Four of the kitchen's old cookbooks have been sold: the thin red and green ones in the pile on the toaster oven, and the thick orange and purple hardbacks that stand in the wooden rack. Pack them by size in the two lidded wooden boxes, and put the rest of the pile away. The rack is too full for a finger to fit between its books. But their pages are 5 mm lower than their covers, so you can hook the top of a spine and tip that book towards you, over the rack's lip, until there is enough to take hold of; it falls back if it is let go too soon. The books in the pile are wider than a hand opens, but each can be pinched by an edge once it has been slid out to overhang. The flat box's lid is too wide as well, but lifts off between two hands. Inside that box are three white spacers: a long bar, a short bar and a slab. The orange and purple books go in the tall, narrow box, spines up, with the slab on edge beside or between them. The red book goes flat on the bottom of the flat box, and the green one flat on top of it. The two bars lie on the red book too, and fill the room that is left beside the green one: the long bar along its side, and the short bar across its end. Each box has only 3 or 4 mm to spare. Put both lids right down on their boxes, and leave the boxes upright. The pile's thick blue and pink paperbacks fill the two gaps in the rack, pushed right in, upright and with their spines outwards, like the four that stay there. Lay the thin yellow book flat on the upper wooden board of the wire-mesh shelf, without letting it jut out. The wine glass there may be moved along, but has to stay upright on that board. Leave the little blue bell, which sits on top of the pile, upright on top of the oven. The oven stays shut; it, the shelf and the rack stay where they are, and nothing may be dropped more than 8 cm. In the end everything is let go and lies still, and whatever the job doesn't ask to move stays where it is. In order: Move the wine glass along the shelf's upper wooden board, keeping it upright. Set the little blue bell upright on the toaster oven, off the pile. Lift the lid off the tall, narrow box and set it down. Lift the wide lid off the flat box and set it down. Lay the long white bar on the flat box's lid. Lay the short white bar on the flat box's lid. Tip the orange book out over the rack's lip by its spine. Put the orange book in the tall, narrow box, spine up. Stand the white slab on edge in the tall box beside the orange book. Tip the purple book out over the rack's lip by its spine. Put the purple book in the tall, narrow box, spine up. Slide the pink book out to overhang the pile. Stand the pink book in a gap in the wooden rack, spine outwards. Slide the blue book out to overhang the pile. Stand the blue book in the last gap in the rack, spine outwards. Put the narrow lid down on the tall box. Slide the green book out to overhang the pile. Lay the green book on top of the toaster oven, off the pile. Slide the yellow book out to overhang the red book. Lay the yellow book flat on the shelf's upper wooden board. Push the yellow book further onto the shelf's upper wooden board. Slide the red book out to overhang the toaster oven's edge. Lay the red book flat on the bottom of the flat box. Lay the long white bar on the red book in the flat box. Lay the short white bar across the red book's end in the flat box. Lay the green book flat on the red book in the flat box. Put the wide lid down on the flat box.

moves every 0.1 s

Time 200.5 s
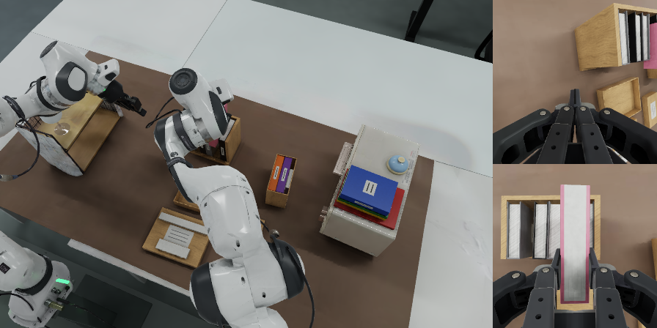C560 R467736429513591539593503462027e492676288 L403749446555584501575452454001e325664337

R501500511501502497490
R501498508
R501495505
R501494501
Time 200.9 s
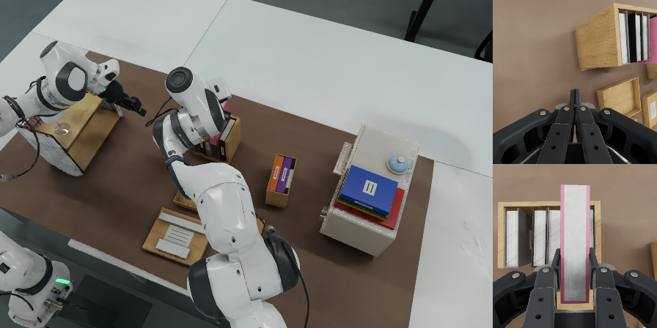C560 R468737432516590539592501461027e491679291 L403749446555584501575452454001e325664337

R500494499
R500495498
R500496497
R499498496
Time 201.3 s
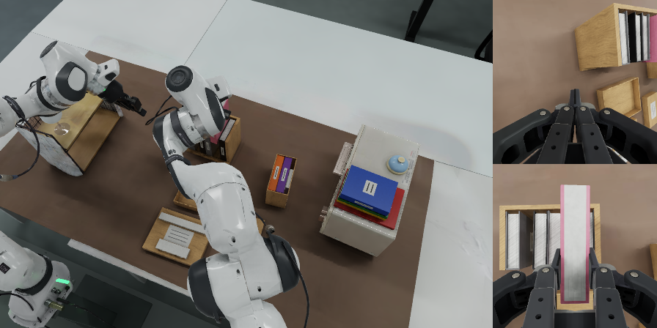C560 R468736432516590540592501461027e491679291 L403749446555584501575452454001e325664337

R499498496
R499499496
R499499496
R499499496
R499500496
R499501496
